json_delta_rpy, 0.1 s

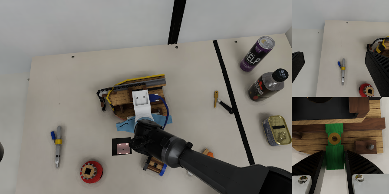R 322 -51 46, 46 0 -89, 3 -100 2, 28. L 215 282 338, 78 -2 -62, 0 -100 3, 95. Camera 121 -39 710, 38 -4 -92, -11 -99 0

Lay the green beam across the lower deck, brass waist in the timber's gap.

{"right": {"position": {"x": 2.8, "y": -0.1, "z": -1.1}, "grip": 0.00}}
